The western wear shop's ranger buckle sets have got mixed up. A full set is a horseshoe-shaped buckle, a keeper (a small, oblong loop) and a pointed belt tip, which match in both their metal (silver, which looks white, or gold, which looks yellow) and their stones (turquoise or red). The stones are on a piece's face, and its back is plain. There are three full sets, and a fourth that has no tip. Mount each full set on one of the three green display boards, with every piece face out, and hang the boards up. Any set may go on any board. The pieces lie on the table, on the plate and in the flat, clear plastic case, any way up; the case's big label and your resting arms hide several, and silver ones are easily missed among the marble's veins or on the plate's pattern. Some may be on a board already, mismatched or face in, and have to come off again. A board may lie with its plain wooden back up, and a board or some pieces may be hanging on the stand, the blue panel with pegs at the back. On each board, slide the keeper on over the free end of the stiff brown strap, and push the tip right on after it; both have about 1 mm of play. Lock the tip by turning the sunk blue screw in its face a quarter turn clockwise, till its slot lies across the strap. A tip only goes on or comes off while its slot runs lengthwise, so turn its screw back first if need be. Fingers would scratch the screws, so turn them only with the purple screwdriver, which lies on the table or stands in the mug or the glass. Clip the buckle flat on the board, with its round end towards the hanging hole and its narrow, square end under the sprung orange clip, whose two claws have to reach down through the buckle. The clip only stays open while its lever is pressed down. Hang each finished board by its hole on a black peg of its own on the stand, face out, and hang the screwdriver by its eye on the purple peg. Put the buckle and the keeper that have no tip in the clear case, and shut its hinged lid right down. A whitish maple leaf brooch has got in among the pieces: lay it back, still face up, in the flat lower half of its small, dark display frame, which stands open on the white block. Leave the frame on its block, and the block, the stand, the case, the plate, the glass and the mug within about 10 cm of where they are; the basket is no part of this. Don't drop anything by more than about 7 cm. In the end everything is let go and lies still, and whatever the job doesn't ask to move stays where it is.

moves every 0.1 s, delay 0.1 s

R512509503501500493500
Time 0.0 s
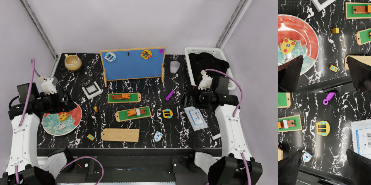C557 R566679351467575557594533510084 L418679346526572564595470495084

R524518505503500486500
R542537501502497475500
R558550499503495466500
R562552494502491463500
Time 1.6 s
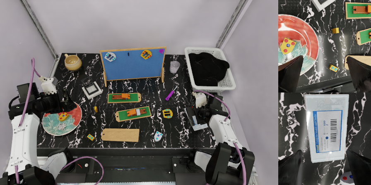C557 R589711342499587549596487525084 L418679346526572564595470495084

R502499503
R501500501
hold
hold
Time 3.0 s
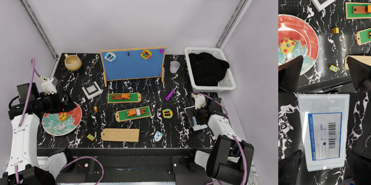C557 R591717344500587549596486525084 L418679346526572564595470495084

R500500504500497509500
R499497507501497511500
R500494509501498512500
R500493510501498510500
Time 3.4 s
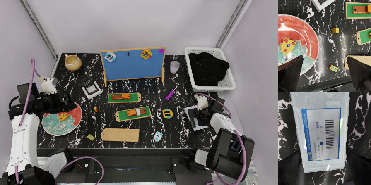C557 R593720342495588547597493524084 L418679346526572564595470495084

R501493509501498507500
R499492508502498505500
R498492507502498504500
R498491506502498503500
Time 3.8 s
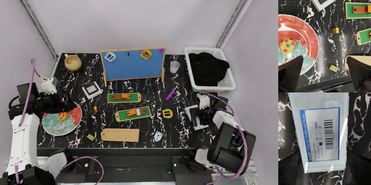C557 R594720343490588546597498524084 L418679346526572564595470495084

R498492506502498503500
R497492506502498503500
R497492506502498503500
R497493505
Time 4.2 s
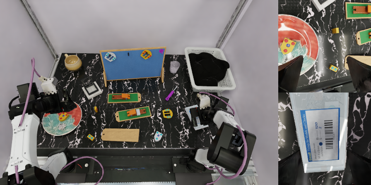C557 R594720344489588547597499525084 L418679346526572564595470495084

R498496503
R498499500
hold
hold
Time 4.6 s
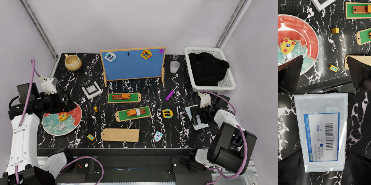C557 R593718345487587548597500526084 L418679346526572564595470495084

hold
hold
hold
R500500500499501500489
R500500500499501500489
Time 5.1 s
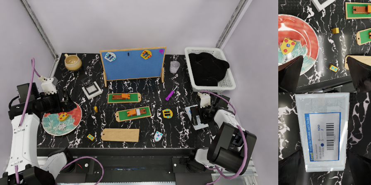C557 R593718345487587548597500526083 L418679346526572564595470495084

R500500500499501500492
R500500500500500499494
R500500500500500499494
R501500500500500499494
R501500500500501499504
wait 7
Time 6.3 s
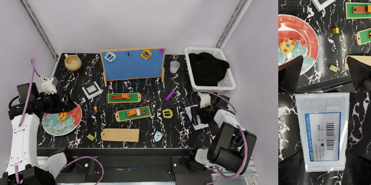C557 R593718345487587547597500526080 L418679346526572564595470495084

hold
R492496494496499514500
R483492489492498527500
R484486491489498539500
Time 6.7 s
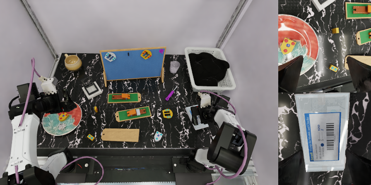C557 R593718345485587546597503524080 L418679346526572564595470495084

R486482494488498544500
R496486499492497538500
R504490503495496531500
R499493500499496521500
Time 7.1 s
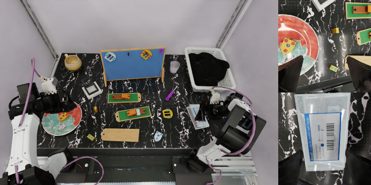C557 R596714346459583538591537519080 L418679346526572564595470495084

R495496499500496514500
R491497496502496508500
R492498497502496506500
R492498498502497506500
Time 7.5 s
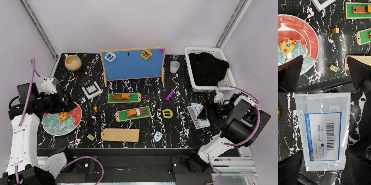C557 R597714346451579536587545519080 L418679346526572564595470495084

R492498499502497506500
R493498499501498506500
R493498499501499505500
R494499499501500504500
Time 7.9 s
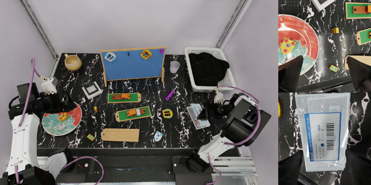C557 R597713346448578536586547522080 L418679346526572564595470495084

R495499499500500503500
R496500499
R497500499
hold
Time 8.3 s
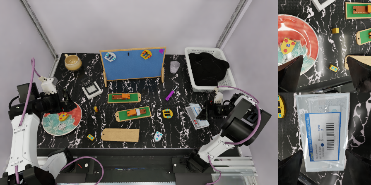C557 R595713346446576536584549522080 L418679346526572564595470495084

hold
hold
R499500499500501500514
R500500499500501500505
hold
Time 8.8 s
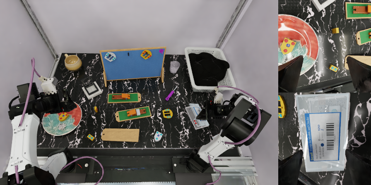C557 R595713346445575536584550522082 L418679346526572564595470495084

R502500501
R502499501
R502499501
R502499501
R502499501
R502500501
R502500501
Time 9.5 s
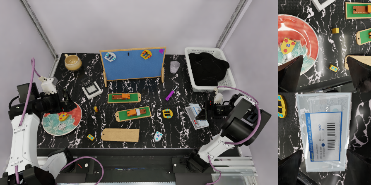C557 R595713346445575536583551522084 L418679346526572564595470495084

R502499501
hold
hold
hold
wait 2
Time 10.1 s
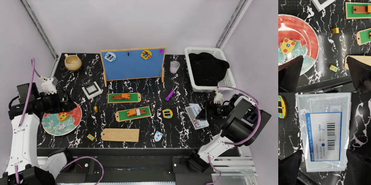C557 R595713346445575537584550522084 L418679346526572564595470495084

hold
R502499497499499500500
R502497495498499500500
R507493494499499497500
R511489494499499495500
R513480492499499485500
R512473492500498477500
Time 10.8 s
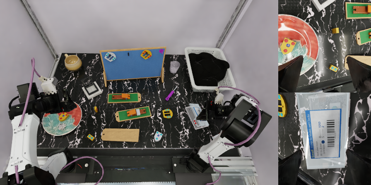C557 R596712345447576537585549521084 L418679346526572564595470495084

R501468485488503476500
R488469476474509480500
R480480471463517483500
R484486470460523482500
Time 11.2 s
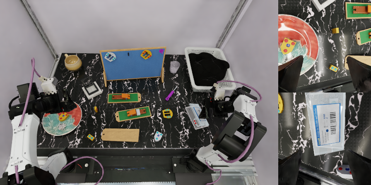C557 R595701342466588532594530517084 L418679346526572564595470495084

R490491472463531473460
R494493473466537465460
R497496478476541457460
R501499483484542451460
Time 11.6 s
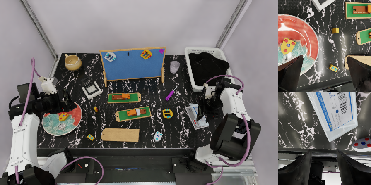C557 R588699335491599505599510489043 L418679346526572564595470495084

R505500490498542447460
R508502494508541444477
R510501502521537446500
R511499512532532448500
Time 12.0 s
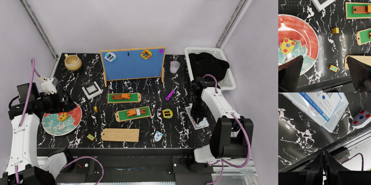C557 R584700332533594495586468459000 L418679346526572564595470495084

R509498521541526454500
R506497529547521459500
R503498533548515467500
R500500534548510473500
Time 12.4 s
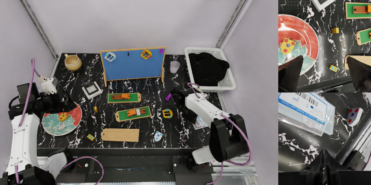C557 R582702334566574511559457432000 L418679346526572564595470495084

R499505530543506479500
R497508528539504482500
R497508525535501486500
R496507524532500488500
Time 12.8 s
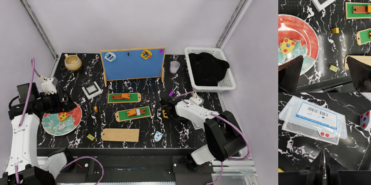C557 R580705340577556530549477416000 L418679346526572564595470495084

R498506521529498490500
R497504520526498491500
R501506518522497492500
R502506517519498493500
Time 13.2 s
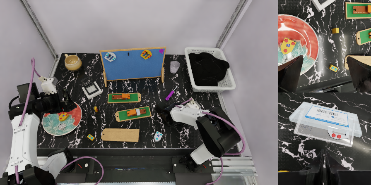C557 R578710344579546541549495413000 L418679346526572564595470495084

R507508516514498493500
R509509516511498494500
R515506514507498493500
R520502512504499492500
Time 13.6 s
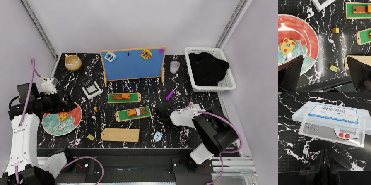C557 R578714346578542547549506413000 L418679346526572564595470495084

R522495510502499490500
R522490509501498490500
R521480508500498490500
R520473507500498490500
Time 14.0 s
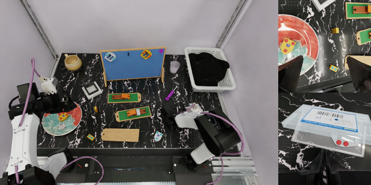C557 R584717347578542547550505413000 L418679346526572564595470495084

R520469510501498491500
R520470511501498492500
R526472512501498493500
R528473515501498494500
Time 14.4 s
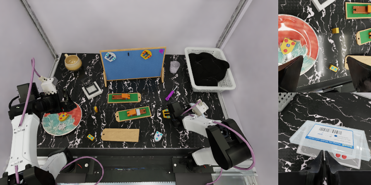C557 R589709349578539549551507414000 L418679346526572564595470495084

R533476516501497495500
R536478518501496494500
R538485518500496494500
R539489518499496493500
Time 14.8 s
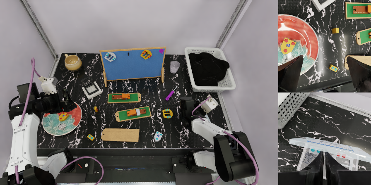C557 R599703352579537549550509414000 L418679346526572564595470495084

R538496517499496493500
R537503515497497493500
R530511508494498494500
R525513503493499494500
